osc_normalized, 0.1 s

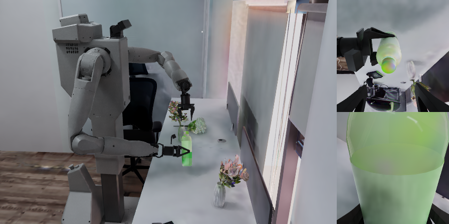R 531 -144 134, 99 12 -5, 13 -87 48, 59. L 516 -31 304, 9 -50 -86, 99 15 1, 59. Camera 571 -1757 980, -9 93 -34, 100 10 0

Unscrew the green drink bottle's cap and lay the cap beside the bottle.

[-0.002, 0.029, 0.003, 0.003, 0.001, 0.005, 0.59, 0.007, -0.003, -0.001, 0.008, -0.010, -0.009, -0.34]
